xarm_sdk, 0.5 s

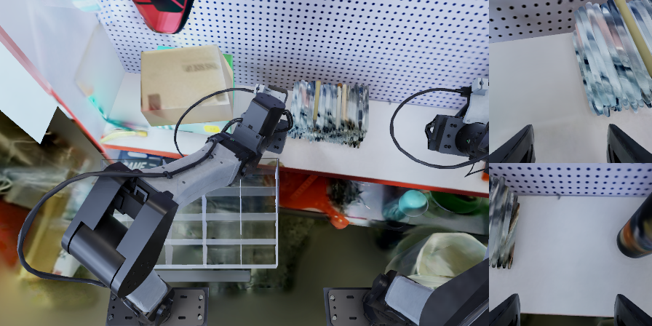R 323 -361 192, 64 -3 -77, -12 -99 -6, 63. L 390 -16 116, 70 -29 -65, -35 -94 5, 50. Camera -30 34 798, 42 1 -91, 0 -100 -2
right.set_servo_cartesian([322.7, -361.0, 192.4, -175.2, -39.7, -9.9])
right.set_gripper_position(546)
left.set_servo_cartesian([390.0, -16.1, 115.8, 175.4, -49.4, -16.7])
left.set_gripper_position(429)

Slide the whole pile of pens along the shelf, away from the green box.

right.set_servo_cartesian([317.7, -309.9, 179.7, -172.0, -46.5, -13.3])
right.set_gripper_position(405)
left.set_servo_cartesian([440.3, -27.9, 82.6, 165.9, -54.1, -11.4])
left.set_gripper_position(403)
